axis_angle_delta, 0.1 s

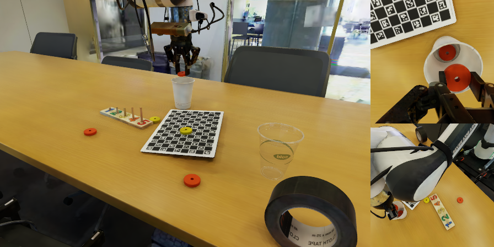R 801 -21 142, 9 -2 -100, 13 99 0, 37. Camera -9 -370 352, 83 35 -43, 39 -92 1

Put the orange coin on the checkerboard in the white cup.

position: 0.4 -0.1 0.0; rotation: 0.84 -0.54 -0.09 0.6; gripper: 0.0
